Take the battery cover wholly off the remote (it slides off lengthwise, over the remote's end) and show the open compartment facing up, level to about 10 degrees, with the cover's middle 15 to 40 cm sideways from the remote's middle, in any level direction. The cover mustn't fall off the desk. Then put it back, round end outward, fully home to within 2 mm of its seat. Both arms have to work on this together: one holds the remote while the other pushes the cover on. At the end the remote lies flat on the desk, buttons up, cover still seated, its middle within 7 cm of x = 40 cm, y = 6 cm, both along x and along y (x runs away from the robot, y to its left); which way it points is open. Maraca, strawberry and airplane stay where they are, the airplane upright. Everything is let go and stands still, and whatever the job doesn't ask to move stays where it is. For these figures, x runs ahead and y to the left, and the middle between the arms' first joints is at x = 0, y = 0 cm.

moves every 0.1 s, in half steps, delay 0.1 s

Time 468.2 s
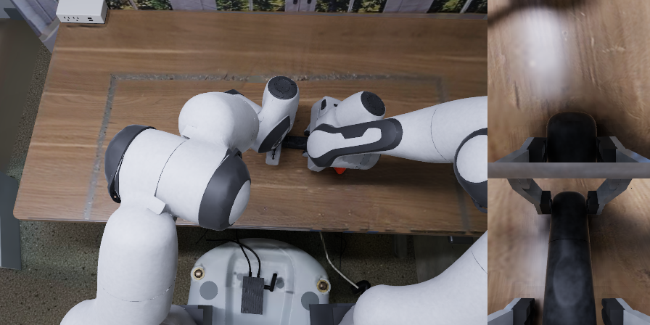C570 R544765364460591504511500599053e604635297 L522765366500600500511500599038e477634295

R502496500500500500495
R502496500500502500495
R502496498500502500492
R502496498500500500492
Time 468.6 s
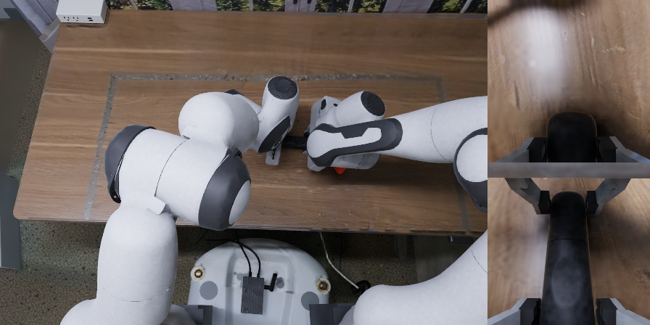C570 R544765364460591505511500599045e604636297 L522765366500600500511500599038e477634295

R502496498500500500492
R502496498500500500492
R502496498500500500495
R502496498500500500495
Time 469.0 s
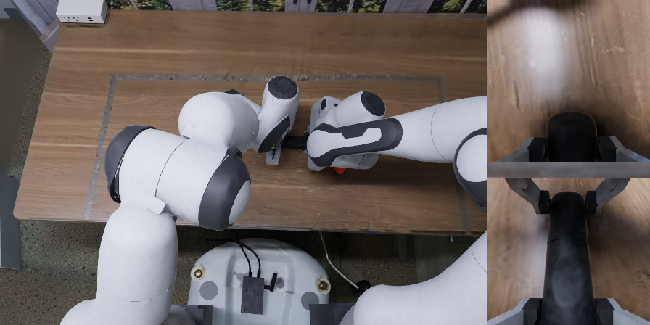C570 R544765364460591505511500599040e604636297 L522765366500600500511500599038e477634295

R502496498500500500506
R502496498
R502496498
R502496498
R502496498
R500496498
hold
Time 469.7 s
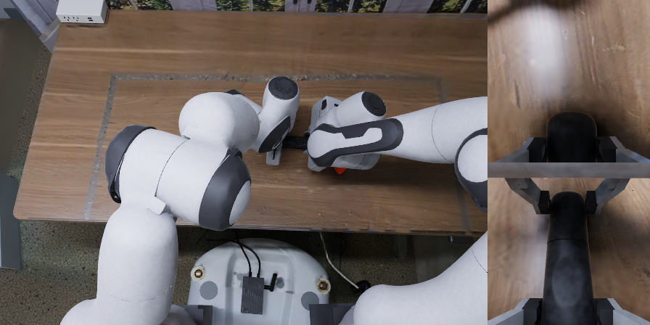C570 R545765364459591505511500599040e604635297 L522765366500600500511500599038e477634295

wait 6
L498500502500500500514
L498500502500500500508
hold
hold
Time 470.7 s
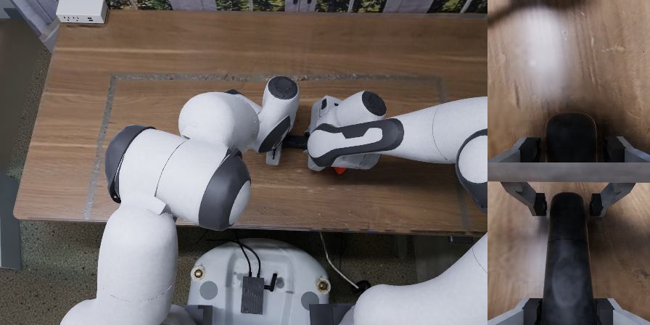C570 R545764364459591505511499599040e604635296 L522765366500600500511500599046e477634295

R502506498
R502508498
R502508498
R502508498
R502508498
R502508498
R502508498 L502500500
R500506500
R500506500
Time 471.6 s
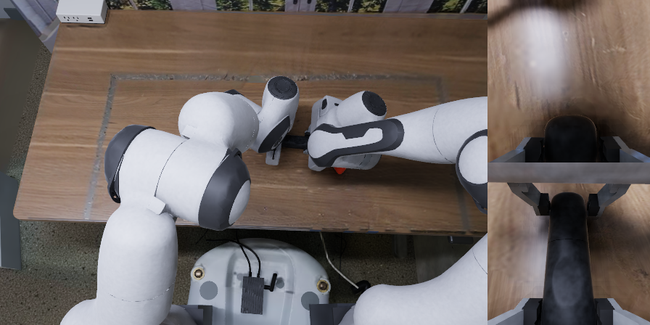C570 R545764364460591505511499599040e604635296 L522765366500600500511500599043e477634295

R498504500 L502500502500502500495
R496504502 L502500502500502500495
R496502502 L500500502500502500492
R496502502 L500498504500500500492
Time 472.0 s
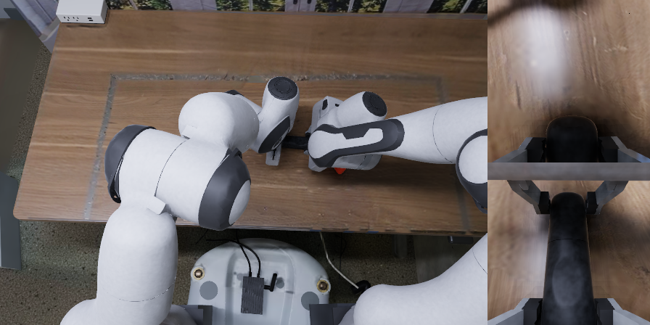C570 R545765364460591505512500599040e604635296 L522765366500600499511501599040e477634295

R496502502 L500498504500500500495
R496502502 L500498504500500500495
R496502502 L500498504500500500506
R496502502 L500498504
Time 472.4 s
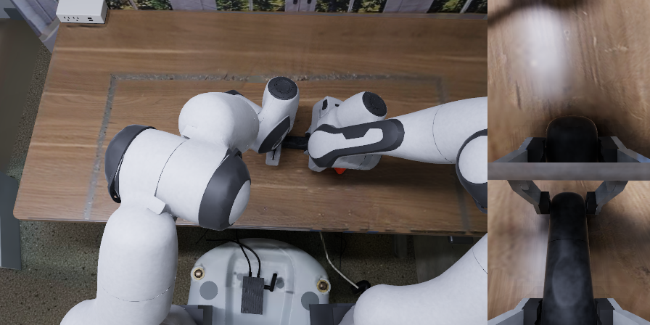C570 R545765364460591505512500599040e604635296 L522765366500600499511501599040e477634295

R496502502 L500498504
R496502502 L500498504
R496500502 L500498504
L502498504
L502498504
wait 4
L502500500500500500514
L502500500500500500506
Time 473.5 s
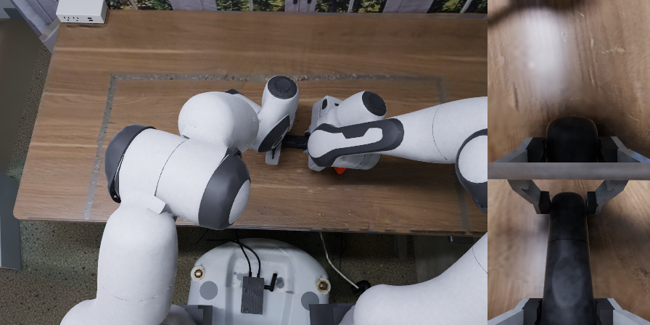C570 R545765364460591505512500599040e604635297 L522765367500600500511501599041e477634295

hold
R502496502 L501504492500500500495
R502496498 L499504494
R502496498 L499504494
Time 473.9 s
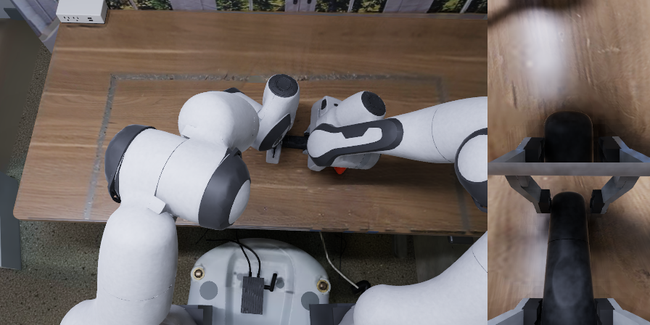C570 R545765364459591505511500599040e604636297 L522764367499600499511501599043e477634295

R502496498 L499504494
R502496498 L499504494
R502496498 L499504494
R502496498 L499504494
R502496498 L499504494
R502496498 L499502494
R502496498 L498502496
R504496498 L496500498500500500495
R504496500 L496498500500500500495
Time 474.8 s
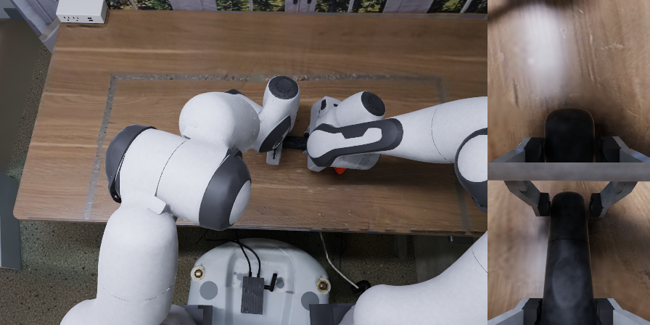C570 R544765364459591504511500599040e604636297 L522765366500600500512500599042e477634295

R504496500 L496498500500500500492
R504496500 L496498502500500500492
R504496500 L496498502500500500495
R504496500 L496498502500500500495
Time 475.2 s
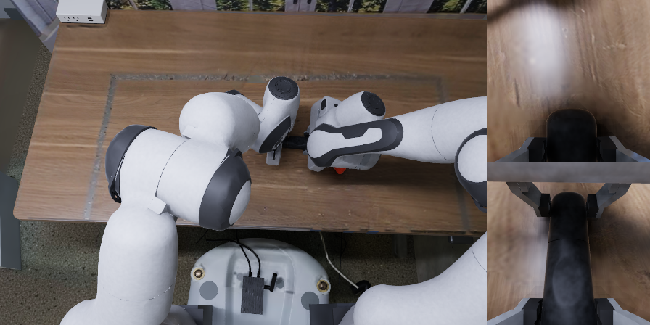C570 R544765364459591505511500599040e604636297 L522765366500600500512500599038e477634295

R504498500 L496498502500500500506
R504498500 L496498502
L496498502
L496498502
L496498502
L496500500
L496500500
L496500500
L496500500
L496500500
R506500497 L488500501
R510500499 L480500502
R512500499 L472498504
R516500499 L464498505
R520500498 L456498506
